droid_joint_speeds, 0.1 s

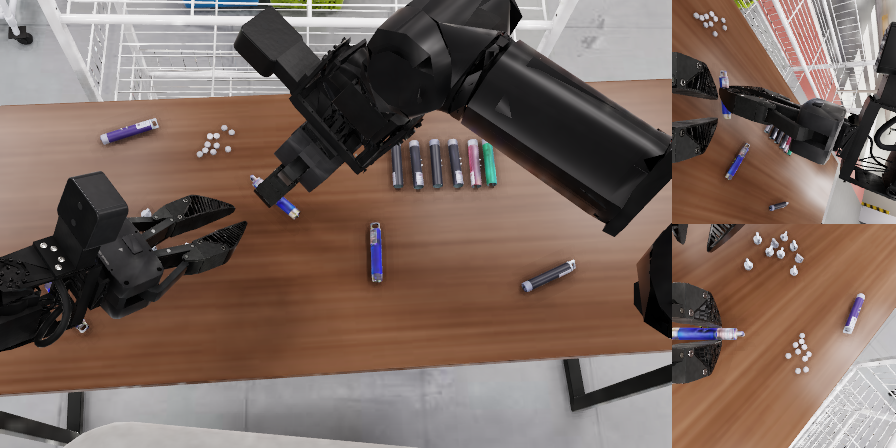R joints -66 -20 75 -71 -83 70 -1, 480 6 92, 4 39 -92, 72 -66 -24, 13. L joints -38 64 -73 -120 58 15 1, 424 49 147, 47 -73 -50, -82 -57 6, 19. Camera 145 -10 901, 34 -6 -94, -6 -100 5

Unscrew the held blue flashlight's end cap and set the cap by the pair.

[-0.22, -0.24, 0.46, -0.34, 0.70, -0.42, 1.13, 1.00, 0.00, 0.00, 0.00, 0.00, 0.00, 0.00, 0.00, 0.80]
